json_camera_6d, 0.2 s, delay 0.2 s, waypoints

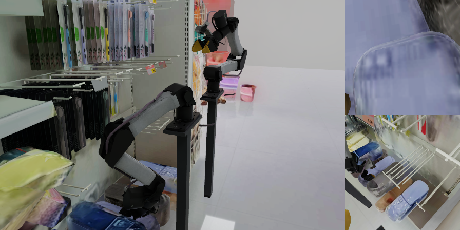R 133 -323 1296, -76 62 -18, -42 -25 87, 94. L -169 423 1079, -50 63 59, 68 -13 72, 93. Camera 848, 0 -94 -33
{"right": {"position": [0.133, -0.323, 1.296], "rotation": [-0.499, -0.739, -0.452, -0.416, -0.254, 0.873], "gripper": 0.094}, "left": {"position": [-0.169, 0.423, 1.079], "rotation": [-0.529, -0.766, 0.366, 0.684, -0.130, 0.718], "gripper": 0.093}}

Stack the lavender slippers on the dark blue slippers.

{"right": {"position": [0.132, -0.324, 1.297], "rotation": [-0.502, -0.736, -0.454, -0.418, -0.253, 0.872], "gripper": 0.094}, "left": {"position": [-0.173, 0.441, 1.081], "rotation": [-0.677, -0.717, 0.165, 0.515, -0.301, 0.803], "gripper": 0.094}}
